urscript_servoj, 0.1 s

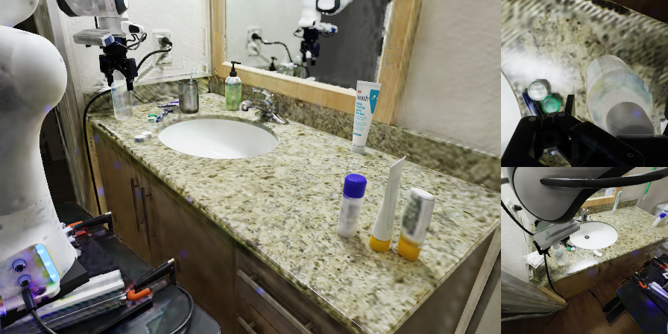R joints 33 37 18 -84 -12 118 41, 477 519 103, 0 0 -100, -21 98 0, 87. Camera -92 -580 377, 67 60 -43, 67 -74 2
servoj([0.5697, 0.6535, 0.3212, -1.4703, -0.2093, 2.0642, 0.7135])
rq_move(1)

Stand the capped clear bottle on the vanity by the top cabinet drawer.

servoj([0.5658, 0.6370, 0.3231, -1.4853, -0.2070, 2.0646, 0.7125])
